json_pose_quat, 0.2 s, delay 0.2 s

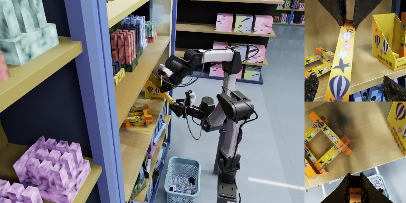R 367 -64 142, 62 -5 -78, -31 -93 -19, 14. L 297 -39 83, 95 -31 6, -30 -95 -12, 78. Camera 147 1055 783, 21 -82 -53, -97 -24 0
{"right": {"position": [0.367, -0.064, 0.142], "rotation": [0.039, -0.926, 0.181, -0.328], "gripper": 0.014}, "left": {"position": [0.297, -0.039, 0.083], "rotation": [0.073, 0.668, -0.148, 0.726], "gripper": 0.078}}

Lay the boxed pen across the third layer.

{"right": {"position": [0.359, -0.068, 0.121], "rotation": [0.009, -0.941, 0.171, -0.291], "gripper": 0.000}, "left": {"position": [0.299, -0.046, 0.091], "rotation": [0.083, 0.658, -0.155, 0.732]}}
